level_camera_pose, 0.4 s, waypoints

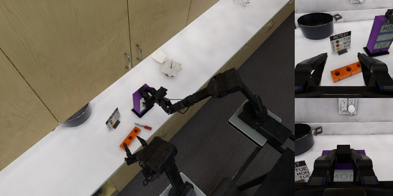R -14 1046 679, -70 15 70, 70 -1 71, 28. L -66 1065 386, -50 21 84, 86 -1 52, 65. Camera 1264, 1 86 51, 100 -1 0
R496762420430515570570499571028 L483766346450521584586499552065

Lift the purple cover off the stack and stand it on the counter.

R496724420430516570570499571016
